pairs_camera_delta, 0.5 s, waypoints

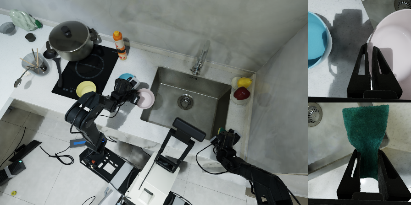R 345 195 917, 29 -18 94, 71 70 -9, 20. L -96 -58 995, 46 -24 86, 75 62 -23, 4. Camera 1006, 0 -37 -93

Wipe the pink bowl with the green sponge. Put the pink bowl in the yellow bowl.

R: position x=+41 y=+40 z=+27 rotation rx=+1.1 ry=+13.3 rz=-2.0 grip=-20 | L: position x=-83 y=-13 z=+0 rotation rx=-3.1 ry=-1.2 rz=-8.6 grip=-4
